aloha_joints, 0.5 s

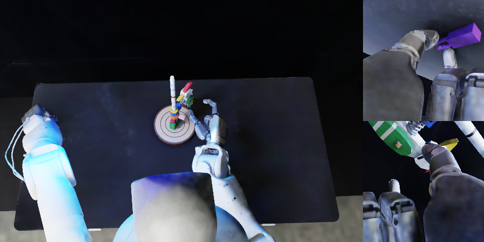R joints 13 -7 62 92 -123 -35 -25, 533 -65 154, 79 55 -27, -57 82 1, 53, tips -53 -63 203, -51 -128 203, -26 -75 100, -5 -78 94, 13 -85 83. L joints 90 -26 -99 38 24 -13 0, 566 527 10, 24 -11 -96, 44 90 1, 16, tips -40 83 193, -41 107 194, -25 76 99, -4 79 94, 15 84 84. Camera 67 -8 1231, 36 0 -93, -1 -100 -1
[1.566, -0.453, -1.728, 0.661, 0.426, -0.230, 0.006, 0.17, -0.040, 0.083, 0.193, -0.041, 0.107, 0.194, -0.025, 0.076, 0.099, -0.004, 0.079, 0.094, 0.015, 0.084, 0.084, 0.221, -0.129, 1.080, 1.602, -2.147, -0.615, -0.438, 0.55, -0.053, -0.063, 0.203, -0.051, -0.128, 0.203, -0.026, -0.075, 0.100, -0.005, -0.078, 0.094, 0.013, -0.085, 0.083]

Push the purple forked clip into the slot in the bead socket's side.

[1.565, -0.453, -1.728, 0.661, 0.427, -0.229, 0.006, 0.00, -0.039, 0.086, 0.192, -0.040, 0.104, 0.193, -0.025, 0.077, 0.099, -0.004, 0.079, 0.094, 0.015, 0.084, 0.084, 0.221, -0.129, 1.080, 1.602, -2.147, -0.615, -0.438, 0.58, -0.052, -0.064, 0.203, -0.050, -0.127, 0.203, -0.026, -0.075, 0.100, -0.005, -0.078, 0.094, 0.013, -0.085, 0.083]
